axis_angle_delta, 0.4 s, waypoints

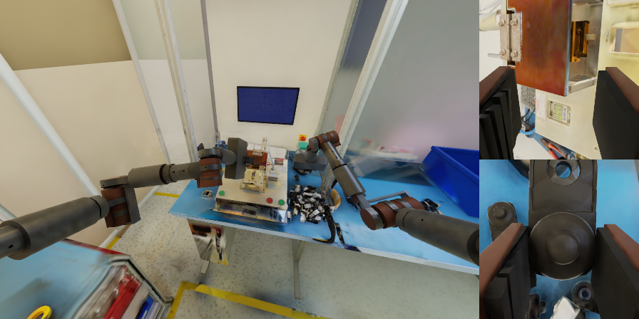R 857 -360 119, 48 -26 -84, -33 -94 10, 24. L 714 -16 284, 71 -38 -59, -60 10 -79, 30. Base. Head 0 34. Camera 143 2 684, 82 1 -57, 1 -100 -2

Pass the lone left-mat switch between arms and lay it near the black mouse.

right position: 2.3 -1.5 -7.4; rotation: 0.03 0.43 -0.90 2.7; gripper: 0.0
left position: 3.8 -2.0 -3.0; rotation: 0.84 -0.48 -0.24 1.5
base: 0.0 0.0 0.3
